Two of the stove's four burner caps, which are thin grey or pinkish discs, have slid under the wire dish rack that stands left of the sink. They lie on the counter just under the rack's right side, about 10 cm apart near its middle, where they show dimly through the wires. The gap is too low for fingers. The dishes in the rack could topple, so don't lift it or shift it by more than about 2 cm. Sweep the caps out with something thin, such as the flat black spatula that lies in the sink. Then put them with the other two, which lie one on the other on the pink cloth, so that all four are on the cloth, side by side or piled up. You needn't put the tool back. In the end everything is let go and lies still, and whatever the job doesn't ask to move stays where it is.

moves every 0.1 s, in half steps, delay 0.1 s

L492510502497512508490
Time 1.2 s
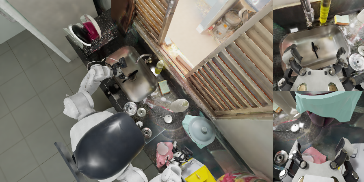C579 R586773204550558564578501437120e488749123 L487768343578557526534498406120e392755268

L483520503496526517490
L471532514498542528474
L463538516498552535480
L456544523502556540468e445414651
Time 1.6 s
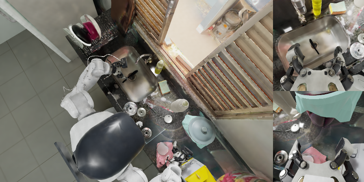C579 R586773204550558564578501437120e488749123 L482774342571570503506498400094e386749285

L458546520507558540478e455396648
L456554516510560543467
L460556514513558542478
L468560515517554543471e523420599
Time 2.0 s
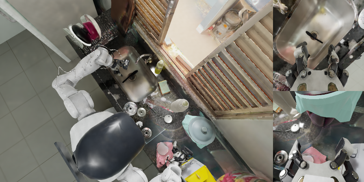C579 R586773204550558564578501437120e488749123 L475782345549586485469500405061e382734308

L475566512520554542481e531388609
L479576510526554544472
L478580512532552543481
L491584506533550537475
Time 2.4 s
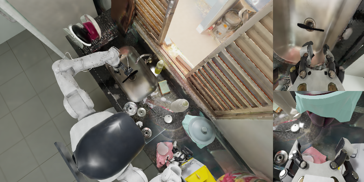C579 R586773204550558564578501437120e488749123 L470798348512599489433500425023e390719327

L492588509536548533484
L494598498528532526490
L493602496521518519500
L490602493514508512495e537546491
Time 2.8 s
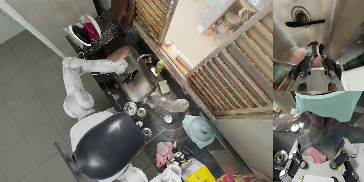C579 R586773204550558564578501437120e488749123 L468817350493599512417501444003e401723330

L487598491511502509500e536534493
L489576498507500507500
L496562495
L498548499
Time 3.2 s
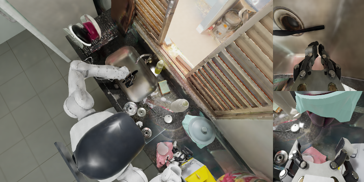C579 R586773204550558564578501437120e488749123 L466833349489598517417500444000e407730329

L498542499e524506504
L498524499e517498507
L499506504
hold
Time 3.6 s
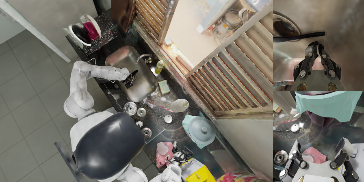C579 R586773204550558564578501437120e488749123 L466839349489598517417500444000e409731328

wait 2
L501504496
L500508493
L498512492
L496510495
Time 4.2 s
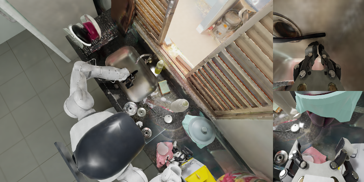C579 R586773204550558564578501437120e488749123 L466839348489598517417500444000e410731328

L497508498e512490511
L498508499e514488512
L498504503
L499504502
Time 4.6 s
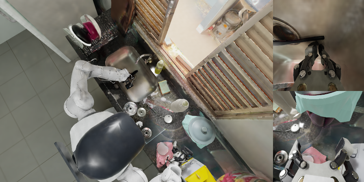C579 R586773204550558564578501437120e488749123 L466841348489598517417500444000e411730329

L500504500
L500506500
L500500500
hold
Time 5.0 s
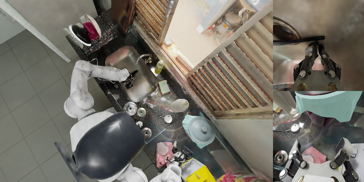C579 R586773204550558564578501437120e488749123 L466841348489598516417500444000e412731329

L500498500
hold
L510498485
L519496472
L537498459498510499500
L547498459498520499500
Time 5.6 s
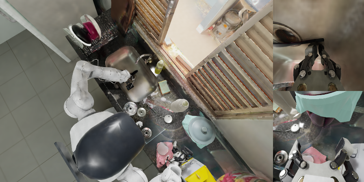C579 R586773204550558564578501437120e488749123 L469841343489598517416499446000e414732329

L559500462500528500500
L566500465500532500500e550502504
L571500473498536499500e558496510
L572500483500538500500
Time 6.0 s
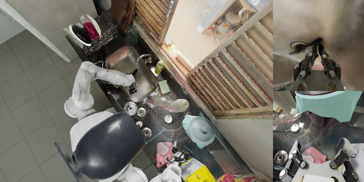C579 R586773204550558564578501437120e488749123 L482841337493598518406500466000e422733329

L567500494500534500500
L559500498500530500500
L534500503502518501500e544478513
L513490494502506501514e528472516
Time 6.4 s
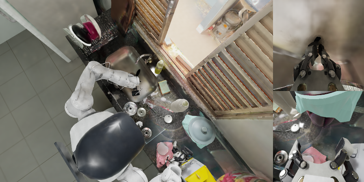C579 R586773204550558564578501437120e488749123 L492841336497598519401500484000e430733329

L502480489502502501506
L510482485500502500528
L516492487500502500524
L519496489499500497518e527484506
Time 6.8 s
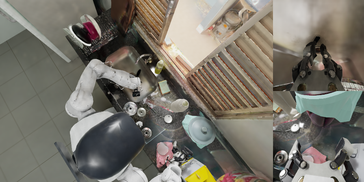C579 R586773204550558564578501437120e488749123 L495838333496598520401499487026e434729331

L516498491e531478508
L511496498
L507498497
L506500494502500501505
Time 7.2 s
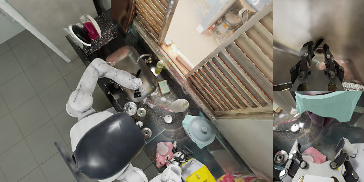C579 R586773204550558564578501437120e488749123 L497838332498598519401500486030e438727332

L508502496502500501505e525488502
L511504491e529484503
L507500500
hold
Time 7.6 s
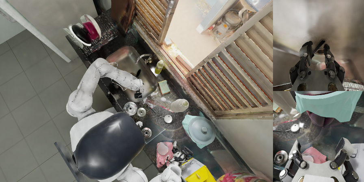C579 R586773204550558564578501437120e488749123 L499838331497598520401500486034e441726332

hold
hold
hold
L500502500500508500513
L499504497500518500513
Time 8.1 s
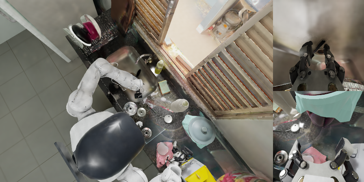C579 R586773204550558564578501437120e488749123 L499839331498598520401500488038e442725332

L498508496499518502515
L495510497499514502508e518486502
L497510501502508501505e521486502
L501508503
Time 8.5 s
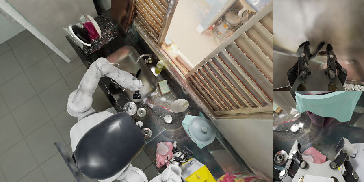C579 R586773204550558564578501437120e488749123 L498840330499598520400500498053e443724332

L500508500
L500506500
L498506499
L500500500
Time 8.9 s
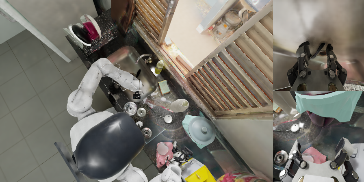C579 R586773204550558564578501437120e488749123 L499841330499598521400500498053e445723332

hold
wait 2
L500500500500500500473
L500500500500500500473
L498500499500500500460
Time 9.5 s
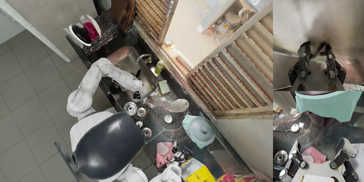C579 R586773204550558564578501437120e488749123 L499841330499598521400500498030e445723332

L498500499500500500469
L498500499500500500481e506494502
L500500500500500500487
L500500500500500500487
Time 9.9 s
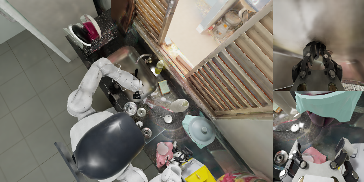C579 R586773204550558564578501437120e488749123 L499841330499598521400500498013e445723332

L500500500500500500488
hold
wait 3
L488478507500490500490
L477458516500482500490
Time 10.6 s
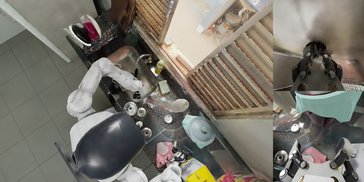C579 R586773204550558564578501437120e488749123 L498841330499598520400499497013e444722333

L465426534501472498490
L456404541501464498490
L447392547502464497490
L446390546501470496490
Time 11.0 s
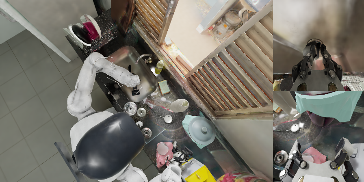C579 R586773204550558564578501437120e488749123 L487824337493598520404499473013e431713338

L442392548501476496490
L442394551502480497490
L444412552502482497490
L449428552502484494490
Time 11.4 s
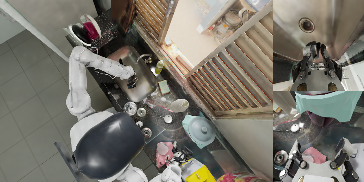C579 R586773204550558564578501437120e488749123 L474804346491598518409500458013e414702340

L450458558501486496490
L451480563501488496490
L448502571499488497490
L445514576499488497490
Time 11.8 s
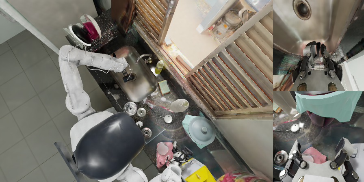C579 R586773204550558564578501437120e488749123 L466800356493598517412502452013e403697338

L447518573499488497490
L449516567499490497490
L458512552500492500490
L467510538500494500490
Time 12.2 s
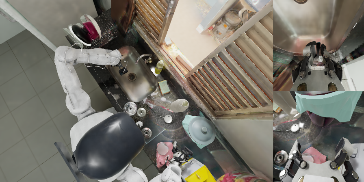C579 R586773204550558564578501437120e488749123 L456803369494599515416503446013e398696337

L485506519
L490502508
hold
hold
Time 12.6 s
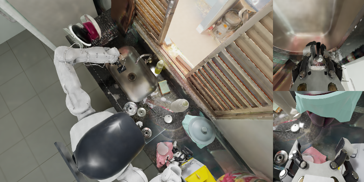C579 R586773204550558564578501437120e488749123 L453804373494599515417504444013e397696336

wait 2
L483500518
L469500532500498500490
L453500546
L450500546
L449500548
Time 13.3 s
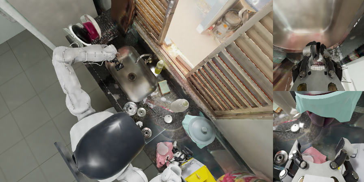C579 R586773204550558564578501437120e488749123 L447804380495599515417504444013e396695336

L451502549
L453502548498504503490
L453502548497510505490
L459500540494514513490
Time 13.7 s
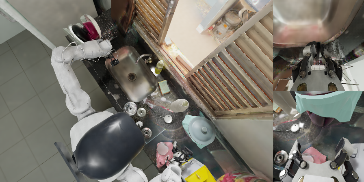C579 R586773204550558564578501437120e488749123 L437804389493599513415501448013e396695336

L465498532491516521490
L475498524490518522490
L476496522491518521490
L477496516494522520490
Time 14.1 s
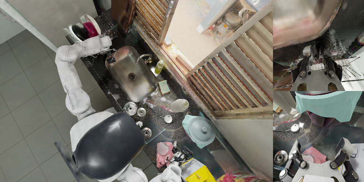C579 R586773204550558564578501437120e488749123 L431804393481598509410487459013e401696337

L478496512495524518490
L485498504496528514490
L487498506497528512490
L493498500496530509490
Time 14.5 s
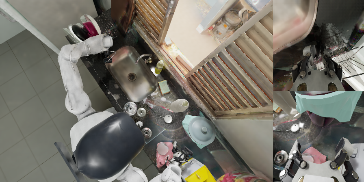C579 R586773204550558564578501437120e488749123 L426804395471595510406474476013e404696339

L497498498497530508490
L501498496498530506490
L502498494498532503490e489484498
L507498490498532499490
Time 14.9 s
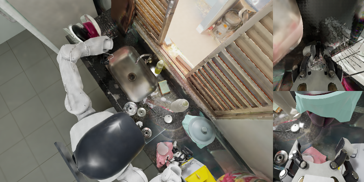C579 R586773204550558564578501437120e488749123 L425804395468594515405468498013e403695339

L509498487500532500490
L516498484500532500490
L519498482498532499490
L522498478498532499490
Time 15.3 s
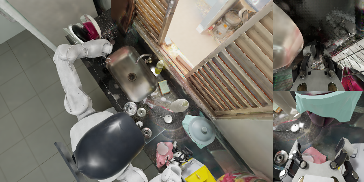C579 R586773204550558564578501437120e488749123 L427804391473594522408468523013e399693337

L523500477498532499490
L522500478498528499490
L517498482500522500490
L511494476495502489490
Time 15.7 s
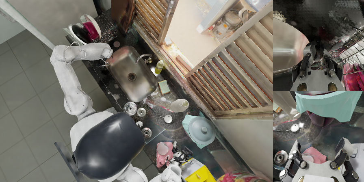C579 R586773204550558564578501437120e488749123 L431804388477594526415468541013e395692335

L508492467490488479490
L503490449489472473490
L504490433490462472490
L501492419492452476490
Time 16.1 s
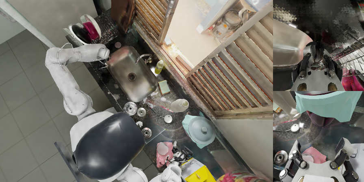C579 R586773204550558564578501437120e488749123 L431803379487598517406483530013e388692331

L499494415496444481490
L499498430498446484490
L496500445499450490490
L494502458502450494490
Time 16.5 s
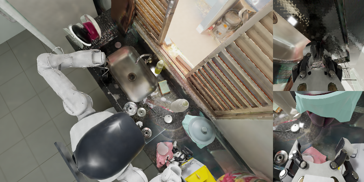C579 R586773204550558564578501437120e488749123 L430803364494599511400495492012e378693324

L497502462501450496490
L497502469499456497490
L495502475503462499490
L498502482503472499490
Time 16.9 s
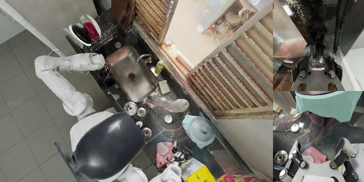C579 R586773204550558564578501437120e488749123 L428803356493599510410498456012e375694321

L498502484501480498490
L501500496501490498490
Le506490506
Le507488507
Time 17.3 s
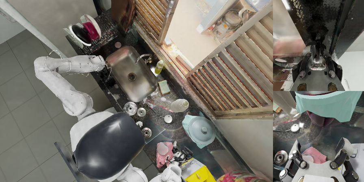C579 R586773204550558564578501437120e488749123 L428804354493599509415499448012e374695320

hold
hold
L503498502
hold
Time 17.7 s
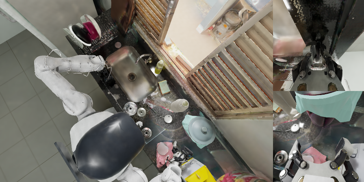C579 R586773204550558564578501437120e488749123 L428804354493599510415499448012e374693321

hold
hold
hold
L486500517
L472500534500502500490
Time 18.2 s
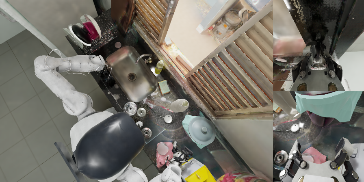C579 R586773204550558564578501437120e488749123 L428804354493599509414499448012e374693321

L461500548500504500490
L457500551e504482505
L456502552500504500490e509480508
L454502551501506503490
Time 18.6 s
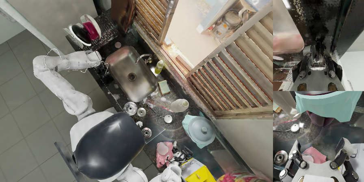C579 R586773204550558564578501437120e488749123 L420804364495599509412500452012e374691321

L455502549499506504490
L458502552499508502490
L461502548495512511490
L458500544493514522490
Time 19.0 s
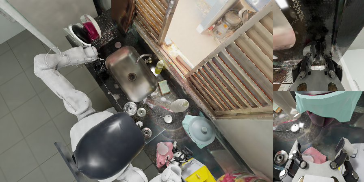C579 R586773204550558564578501437120e488749123 L411804374491599508410495457012e377690323

L471498536492518523490
L474498528492518523490
L481500518494522520490
L486500514495526518490
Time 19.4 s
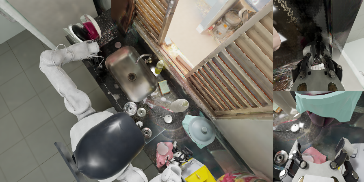C579 R586773204550558564578501437120e488749123 L406804380476597505407478472012e383691328

L491500506496526514490
L497500501497528512490
L501500496496530509490
L508500491497530505490
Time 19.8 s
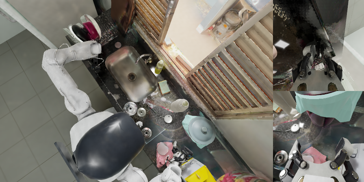C579 R586773204550558564578501437120e488749123 L405804381469595508405469489012e385692330

L511500488499530502490
L511500483497532501490
L514500478497532501490
L518500476498532499490
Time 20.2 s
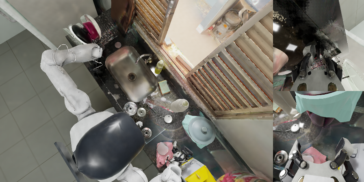C579 R586773204550558564578501437120e488749123 L407804379469594514406468510012e383691328

L522502471498532499490
L522500471497532501490
L520500473497526501490e498486499
L515500477498520499490e500486500
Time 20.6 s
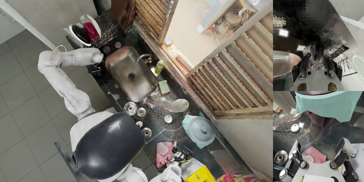C579 R586773204550558564578501437120e488749123 L412803374474594520411468533012e381690326

L503502485499512502490
L497502493
hold
hold
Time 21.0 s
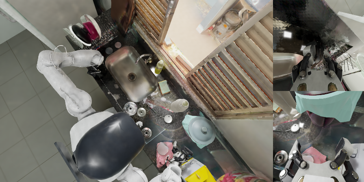C579 R586773204550558564578501437120e488749123 L413804372474594521413468538012e381689326

hold
hold
L503492495493494488490
L507486490488486475490
L514480483491478475490
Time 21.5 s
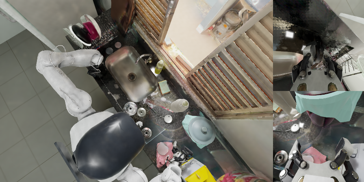C579 R586773204550558564578501437120e488749123 L414803370482597515409477535012e379688325

L525480473494474477490
L552486443494462477490
L564488425496448481490
L565494428497440486490e503498502
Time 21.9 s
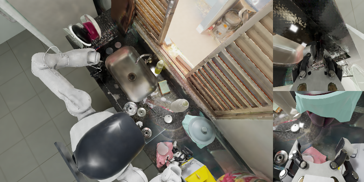C579 R586773204550558564578501437120e488749123 L423800360494599508401493508012e376686322

L555500443498434492490e511504512
L543504454499436497490
L542504456501438498490
L535506466501450498490
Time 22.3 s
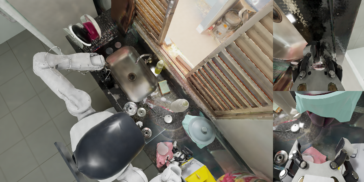C579 R586773204550558564578501437120e488749123 L431800351495600505405497468012e377687323

L529508471501458498490
L518518481501470498490
L511528488500480500490
L502520494499490502518
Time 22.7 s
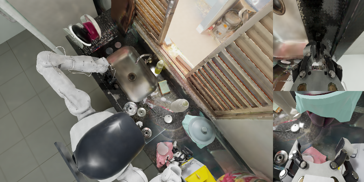C579 R586773204550558564578501437120e488749123 L437803346496600505419499442012e380689326

L497508498499496502518
L497502498500498500515
L496502499
L496502499
